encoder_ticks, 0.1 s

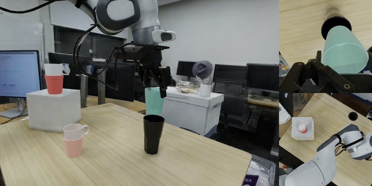R joints -6 17 -25 -104 15 135 -18, 610 -332 220, 25 -9 -96, 34 94 0, 75. Camera 137 -593 336, 80 56 -21, 58 -81 5
1979,2240,1759,860,2217,3588,1845,75

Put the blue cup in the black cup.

1978,2250,1757,872,2218,3578,1850,36
